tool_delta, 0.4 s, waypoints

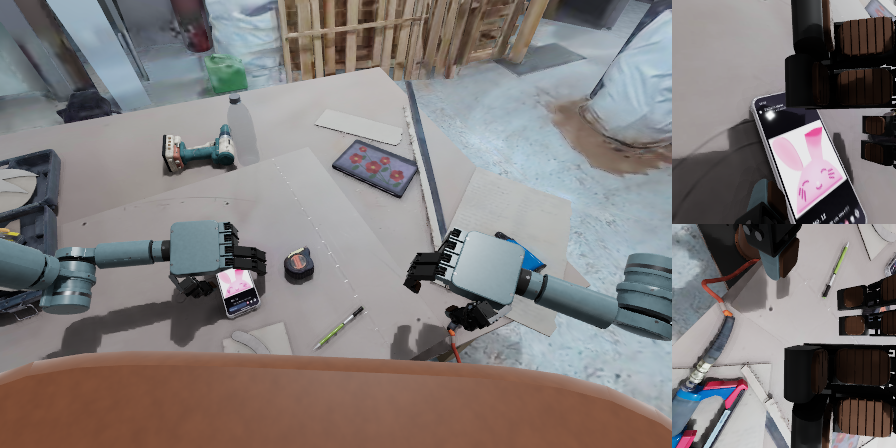R 204 544 258, 2 100 2, 62 0 -79, 58, tips -74 -68 112, -85 -135 118, -64 -150 116, -14 -81 61, 5 -92 52. L -221 651 355, -9 98 18, 85 -2 53, 95, tips -76 62 115, -96 169 113, -72 182 110, -12 82 61, 8 92 53. Base. Camera 687, 2 79 61, 100 -3 0

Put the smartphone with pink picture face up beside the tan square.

R500500500500500500502t500500500i500500500m500500500r500500501l500500501 L544409413500500500503i500500500r500500500l500500500 B500500500
